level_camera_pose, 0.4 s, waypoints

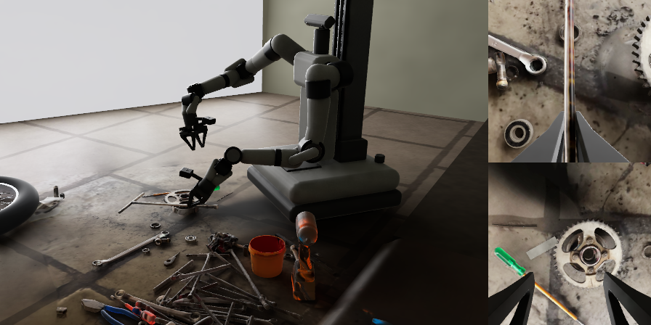R -189 626 1907, 24 94 -24, -52 -8 -85, 60. L -199 776 1670, -61 78 15, 22 -1 98, 9. Camera 887, 0 34 94, 100 0 0
R453656727524594476448492415060 L450694667439578515522499598009

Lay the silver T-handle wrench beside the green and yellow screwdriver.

R449670719525588459416498446044 L462687673450577538560500580000
